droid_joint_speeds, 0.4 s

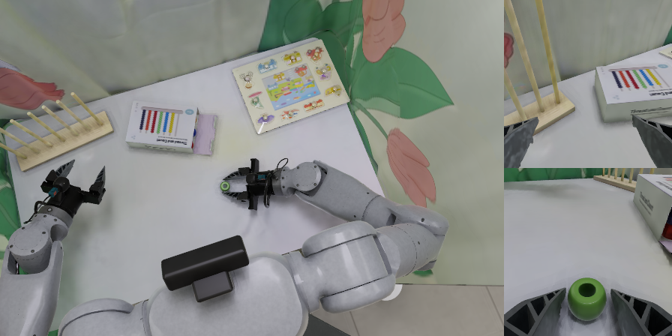R joints -93 -42 45 -88 23 -15 30, 292 -61 14, 32 85 -41, 93 -36 -1, 35. L joints 119 -38 -95 -110 -40 13 -18, 415 257 147, 77 -45 -46, -50 -87 0, 78. Camera 25 -47 1195, 24 -8 -97, -31 -95 0

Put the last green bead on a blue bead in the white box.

[-0.01, 0.09, 0.04, -0.17, 0.05, 0.08, -0.02, 0.78, 0.00, 0.00, 0.00, 0.00, 0.00, 0.00, 0.00, 0.00]
